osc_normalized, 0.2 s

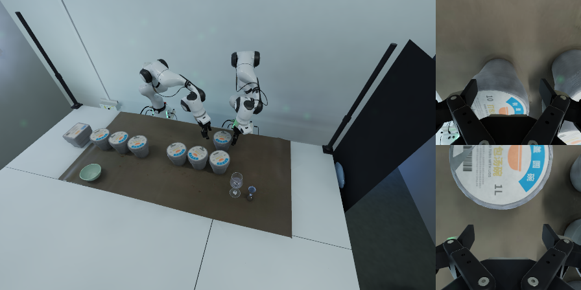R 384 211 152, -5 29 -95, 100 6 -4, 88. L 397 398 148, -2 -22 -98, 100 -2 -1, 88. Camera 1379 522 1171, -66 -16 -74, -24 97 0

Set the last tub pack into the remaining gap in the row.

[-0.038, 0.021, -0.008, 0.004, -0.003, 0.000, -1.00, -0.037, 0.024, -0.007, -0.020, -0.002, 0.004, -1.00]
